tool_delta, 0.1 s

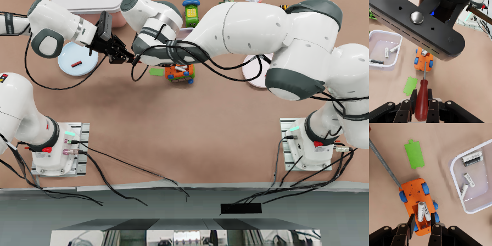R -53 898 534, 31 95 3, 30 -13 94, 30. L -225 866 527, 71 70 -8, 11 -23 -97, 23. Camera 1030, -1 96 28, 100 1 0

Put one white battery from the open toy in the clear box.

R506492515503503506501 L500500501500500500478
